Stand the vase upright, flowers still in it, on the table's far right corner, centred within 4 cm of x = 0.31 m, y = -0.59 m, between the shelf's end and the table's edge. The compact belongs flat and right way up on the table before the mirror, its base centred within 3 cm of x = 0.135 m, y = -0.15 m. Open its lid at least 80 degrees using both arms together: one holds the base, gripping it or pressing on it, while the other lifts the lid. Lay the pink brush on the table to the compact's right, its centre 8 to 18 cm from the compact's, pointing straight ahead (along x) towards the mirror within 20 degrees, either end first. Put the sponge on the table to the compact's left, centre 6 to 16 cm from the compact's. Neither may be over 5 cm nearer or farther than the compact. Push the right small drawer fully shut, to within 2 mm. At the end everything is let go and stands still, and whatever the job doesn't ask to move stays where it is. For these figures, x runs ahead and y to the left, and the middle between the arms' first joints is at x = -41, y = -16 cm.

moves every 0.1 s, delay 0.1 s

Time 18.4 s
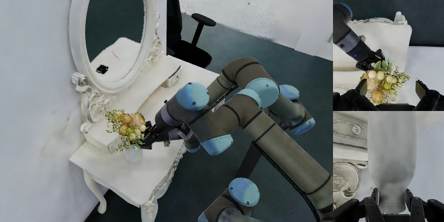C551 R456738410401516499501500400050 L483690380460588525450502414087

hold
hold
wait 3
R501495510
R502484539500503500490
R508469579500508500490
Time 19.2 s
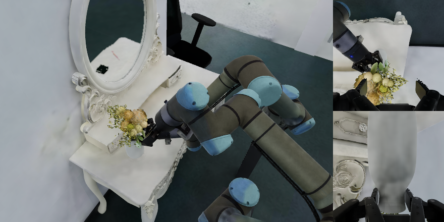C551 R456737414401516499501500400050 L483690380460588525450502414087

R518457615500512500490
R535451636500514500490
R553451644500515500490
R539469591501510500490
R548473584501510500490
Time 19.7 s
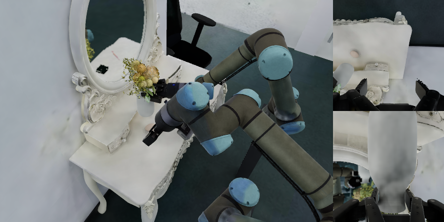C551 R473716470403516520480500402049 L483690380460588525450502414087

R561475584500511500476
R586470605500516500476
R579480577500513500476
R564488553500510500490
R541494531500506500490
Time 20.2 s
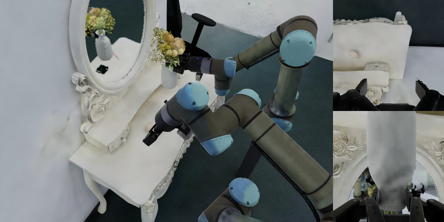C551 R503707505409516537462500407048 L483690380460588525450502414087

R517498512500503500490
R504500503
hold
hold
hold
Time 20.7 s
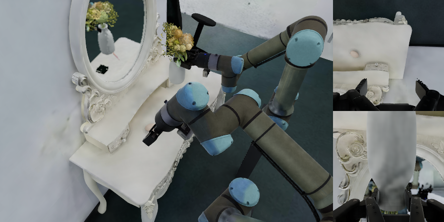C551 R508707508410516539460500408048 L483690380460588525450502414087

R501502507
R504507524500503500490
R510514549500507500490
R518520572500510500490
R529524588500512499490
R539527596500514499490
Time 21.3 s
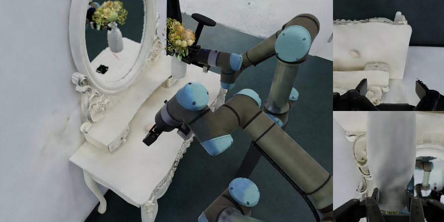C551 R514712532414516549450500413048 L483690380460588525450502414087

R548528596500515500490
R555528592500514500490
R558525581500513500490
R555521567500511500490
R545517549500509500490
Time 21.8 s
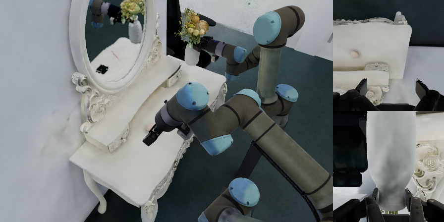C551 R538724571427515567433500426048 L483690380460588525450502414087

R530511530500506500490
R513506513
R503502503
hold
hold
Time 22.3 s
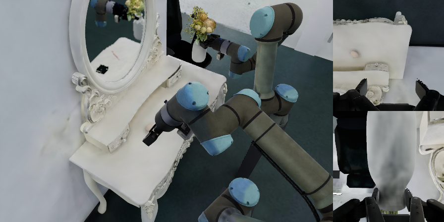C551 R546727579431515570429500430048 L483690380460588525450502414087

hold
R494503506
R478511519
R456523534
R439536540
R432544536
R437544526
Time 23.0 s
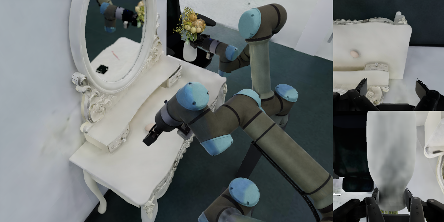C551 R526738593431515570429500430048 L483690380460588525450502414087

R456532515
R480516506
R495504501
hold
hold
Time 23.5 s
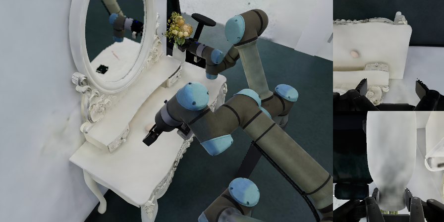C551 R515746596431515570429500430048 L483690380460588525450502414087

hold
R499506500
R499511500
R500511500
R500506500
R500503500
R500502500
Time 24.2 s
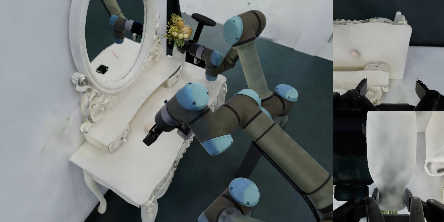C551 R515749596431515570429500430048 L483690380460588525450502414087

R500502500500500500526
R501502500500500500526
R501501500500500500526
R501501500500500500517
R505502495499500499507
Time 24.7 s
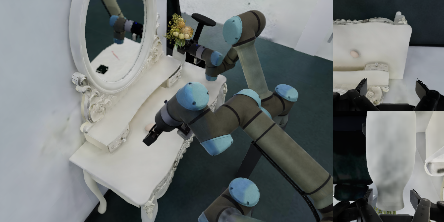C551 R515749596431515570429500430074 L483690380460588525450502414087

R509501491
R512500488
R512499489
R509500491
R509500491
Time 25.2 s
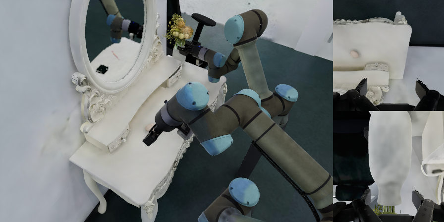C551 R520749592431516570429500430077 L483690380460588525450502414087

R510500490
R513500489
R512500489
R510501491
R513494487500500500505
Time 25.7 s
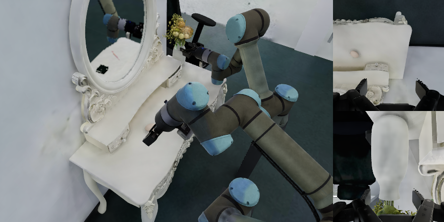C551 R524749587431516570429500430077 L483690380460588525450502414087

R517487484500500500505
R520482481500500500508
R519483482
R512490489
R505496495
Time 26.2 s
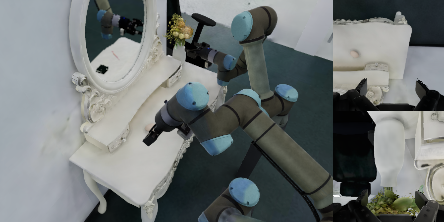C551 R532743580431516570429500430085 L483690380460588525450502414087

hold
hold
R498503496
R490510483497499499500
R480520463493498499500
R472531442489498498500
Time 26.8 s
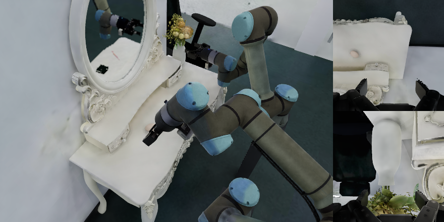C551 R528745574430519569430498429085 L483690380460588525450502414087

R471538425487498496500
R474544411486497493500
R481546401487497492500
R491546395489497491500
R502543395491498490500
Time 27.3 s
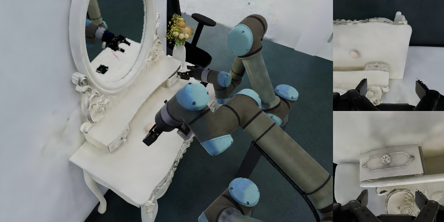C551 R518764533430538561432490428085 L483690380460588525450502414087

R513539400494498489500
R521533410497498489500
R526527423499497490500
R526520439501497492500
R522514455502498494500
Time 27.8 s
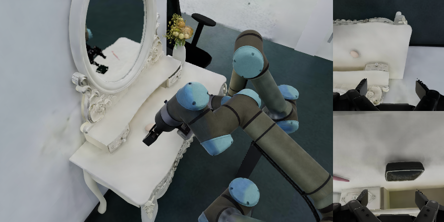C551 R526778494435552556434497425085 L483690380460588525450502414087

R515508473502499497500
R507503488
R502502497
hold
hold
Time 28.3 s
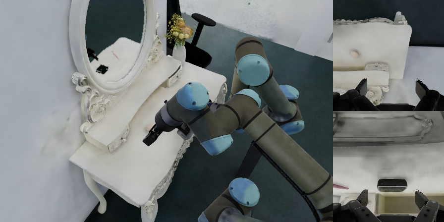C551 R530780487436552556434500425085 L483690380460588525450502414087

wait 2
R497504503
R493508505
R491510507
R491510506
R493509506
R493508505500501499500
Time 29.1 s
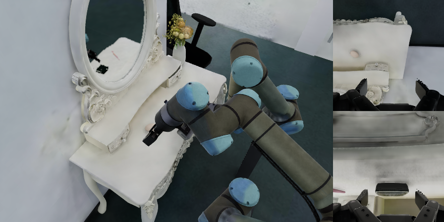C551 R527784489436552556434500425085 L483690380460588525450502414087

R494507505
R495505503
R497504502
R498502502
R499502502500500500466
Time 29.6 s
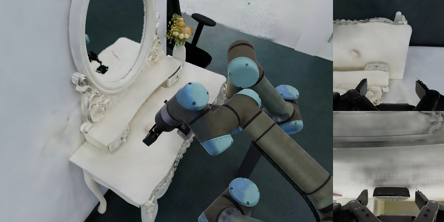C551 R525786491437553557433500425085 L483690380460588525450502414087

R499501502500500500466
R499501501500500500467
R499501501500500500484
R500501500500500500484
R500501500500500500484
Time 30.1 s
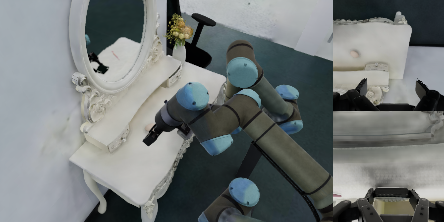C551 R524787491437553557433500425067 L483690380460588525450502414087

R500488500
R500476500
R501478500
R501491500
hold
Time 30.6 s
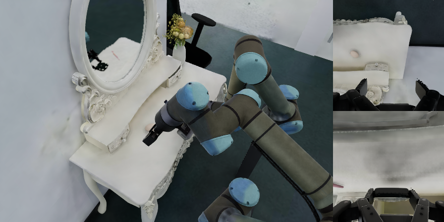C551 R524780491437553557433500425067 L483690380460588525450502414087

hold
R482503492500497500490
R442508473499489500490
R406511453500483500490
R415508454500484500490
R456504474500492500490
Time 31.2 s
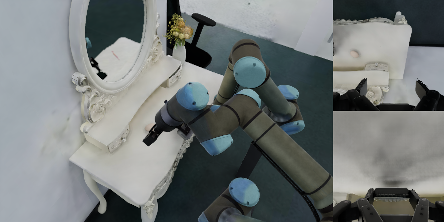C551 R498783478428553545447500415067 L483690380460588525450502414087

R489501493
hold
hold
hold
hold
R500501500 L500500500500500500460
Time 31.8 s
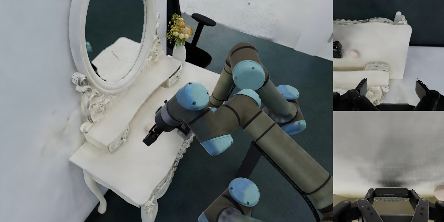C551 R495784476427553544448500415067 L483690380460588525450502414087

R500502500 L500500500500500500460
R500503500 L500500500500500500460
R500503500 L500500500500500500460
R500503500 L500500500500500500460
R500503500 L500500500500500500460
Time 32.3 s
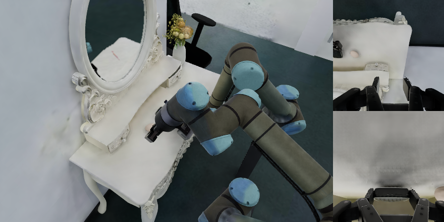C551 R495785476427553544448500415067 L483690380460588525450502414038

R500503500 L500500500500500500462
R500503500 L500500500500500500477
R500503500 L500500500500500500492
R500502500
R500502500
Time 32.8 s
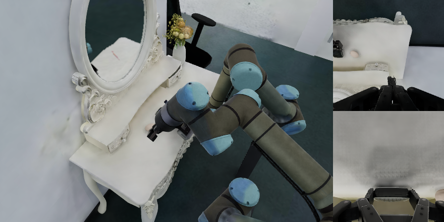C551 R496786476427553544448500415067 L483690380460588525450502414000

R500502500
R500502500
hold
hold
hold
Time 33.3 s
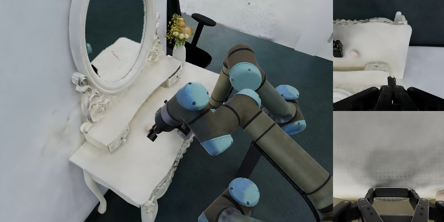C551 R495786476427553544448500415067 L483690380460588525450502414000

L499502504
L496506515499501497500
L493513532498501494500
L491521549497502490500
L491531563497502488500
L491540575496503486500
L495550584494503485500
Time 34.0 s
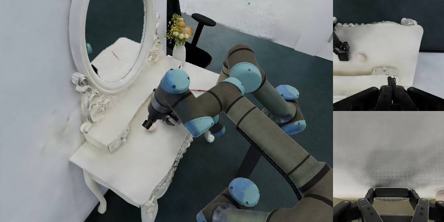C551 R495786476427553544448500415067 L479701402475594522448506415000

L500560590492503484500
L507570592491502484500
L514577591491501484500
L522583586490500484500
L528587579489500485500
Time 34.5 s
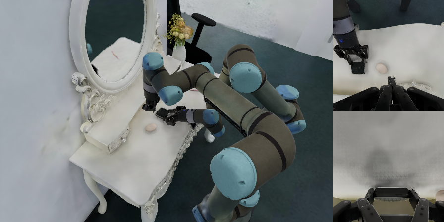C551 R495786476427553544448500415067 L483733443500600508447507415000

L532588569488500487500
L534585558489500489500
L533577546490500490500
L530565535491500492500
L523550525493500494500
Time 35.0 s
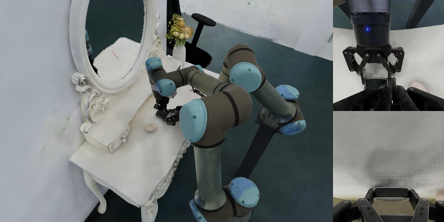C551 R495786476427553544448500415067 L498770469518598491448502415000

L515531515496500497500
L507514506
L502503502
hold
hold
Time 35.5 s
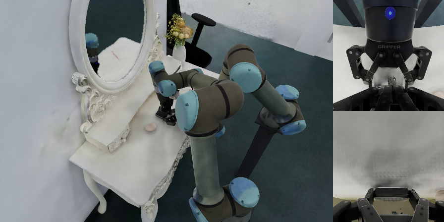C551 R495786476427553544448500415067 L501778472521597488448500415000

hold
L501504500
L502508499
L503511499
L503512498
L503511498
L503511498
L503511498
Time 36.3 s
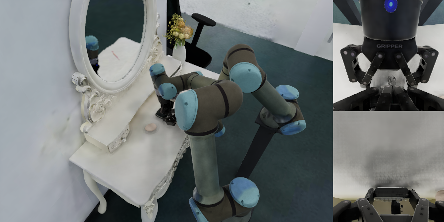C551 R495786476427553544448500415067 L502783472521597488448500415000

L503512498
L502510499
L500506501500500502500
L497502502502500503500
L496501502502500504500
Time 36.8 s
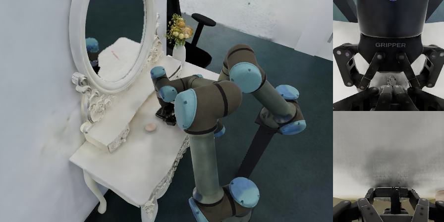C551 R495786476427553544448500415067 L503787472519597488448500415000

L496500502503500504500
L497500501501500503500
L497499501
L496498502
L495499503
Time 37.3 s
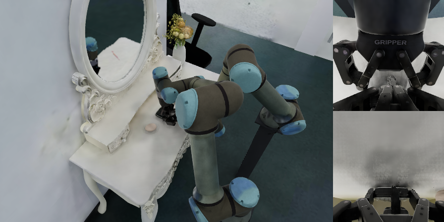C551 R495786476427553544448500415067 L502787472516598490448500415000

L495499503
L500500500500500500500
L500500500
L501500499
hold
L498499501
L496498503
L496498503
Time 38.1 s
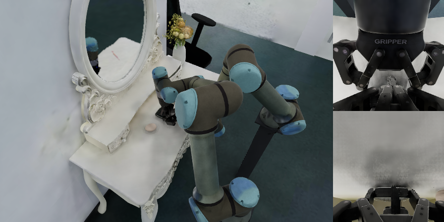C551 R495786476427553544448500415067 L502787472516598489448499415000

L495497503
L495495503
L495493503
L496491503
L496488502
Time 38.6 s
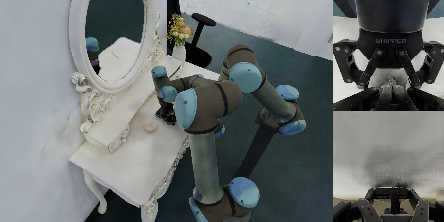C551 R495786476427553544448499415066 L501786473517598488448499415000

L496486503
L495486503
L494485503
L493483503502500502500
L490481505503500505500
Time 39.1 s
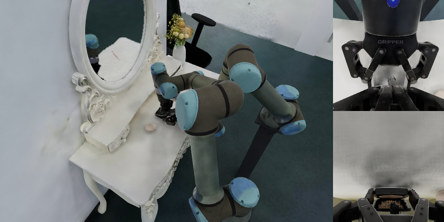C551 R495786476427553544448499415066 L500780474516598489448499415000

L488481506504500507500
L486483508504500507500
L484484510505500507500
L488490508503500505500
L494494504
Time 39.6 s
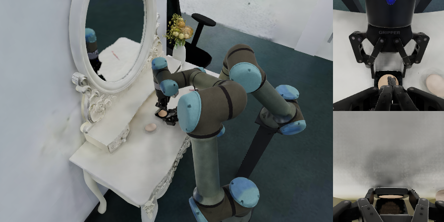C551 R495786476427553544448499415066 L494773477506600496448499415000

L499498501
hold
hold
L495499503501500501500
L490498506502500503500
L485498509503500504500
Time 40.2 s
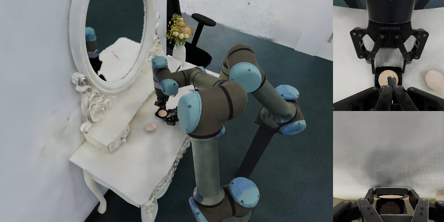C551 R495786476427553544448499415066 L492772478504600497448500415000

L489500506502499503500
L489501506
L488502506501500501500
L485502508
L488502506
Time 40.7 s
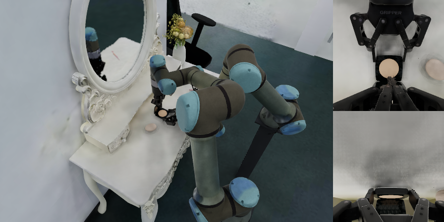C551 R495786476427553544448499415066 L487772482501600499448500415000

R501501500500500499514 L495496502
R501501500500500499512 L502490498
R501501500500500499512 L505485496
R500499500 L504488498
R504487497500500500509 L498475487501500501535
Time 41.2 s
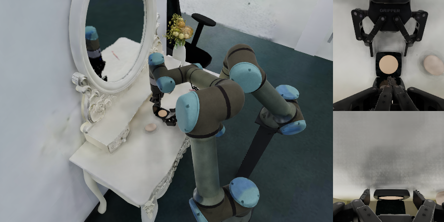C551 R496787476428554544448500415079 L486768482501600499448500415000

R509474494500500501509 L494461477501500501535
R513465492500500501508 L490447468501500500540
R513466493 L490449469500500500540
R512466493 L490448469500500500540
R512465493 L490448470500500500540
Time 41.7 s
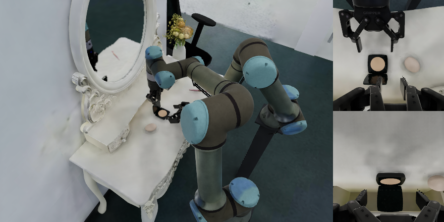C551 R500774473428553544448500415088 L483748470500600500448500415048

R513465492 L489448469500500500539
R513465492 L490448470500500500527
R513466492 L490448469500500500515
R513466493 L490447469
R508478496 L493467480
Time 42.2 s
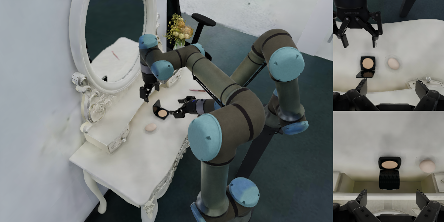C551 R506758470428553544448500415088 L478724456500600499448500415087

R503490498 L497486492
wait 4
R500501504501500499500
R500505513502499495500
R501511528503498489500
R504515541504497484500
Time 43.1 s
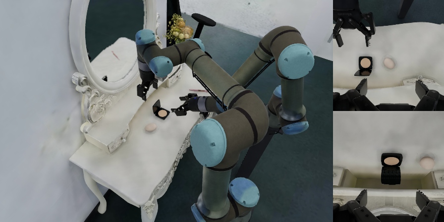C551 R507757473430556544449504414088 L477720454500600500448500415087

R510519552504496480500
R516522559503495478500
R524525564501493476500
R531526564498492475500
R539525562495491476500
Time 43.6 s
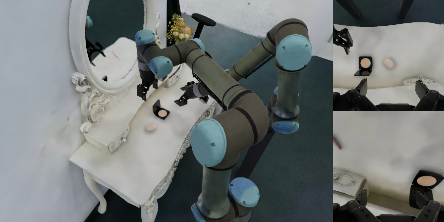C551 R515768500450577541463523410088 L477720454500600500448500415087

R545523556492491478500
R549520549489491481500
R549517541487491484500
R548512533486492488500
R544509524487492492500
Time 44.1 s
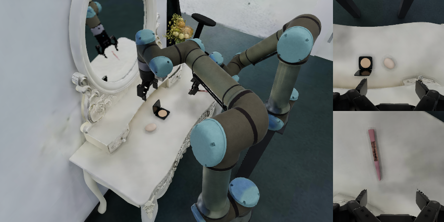C551 R537777522471594520483515403088 L477720454500600500448500415087

R539505517488494496500
R531503512490495498500
R523501508492497499500
R514501504495498500500
R506500501
